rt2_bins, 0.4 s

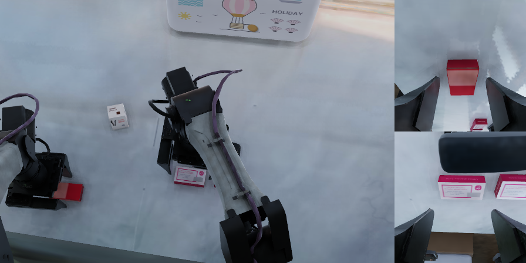R 391 24 59, 5 3 -100, 2 -100 -3, 80. L 316 292 18, 2 0 -100, 100 7 2, 64. Camera 47 -45 1033, 41 7 -91, 16 -99 0

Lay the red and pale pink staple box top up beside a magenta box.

0 128 128 138 130 123 128 21 128 128 127 127 130 128 122
